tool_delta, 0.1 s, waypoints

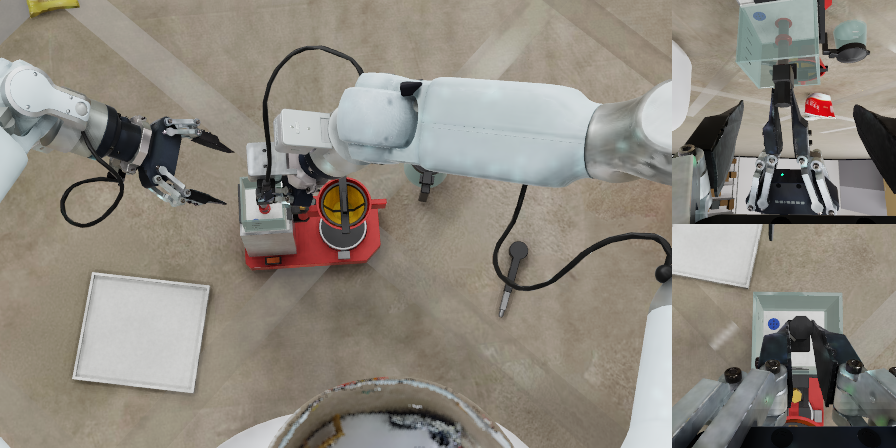R -101 1190 354, -51 86 -4, -8 0 100, 14. L -150 1165 370, 76 64 -10, 14 0 99, 69. Camera 1435, 0 97 25, 100 0 0

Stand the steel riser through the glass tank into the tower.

R498501501499499499486 L500500500500500500501
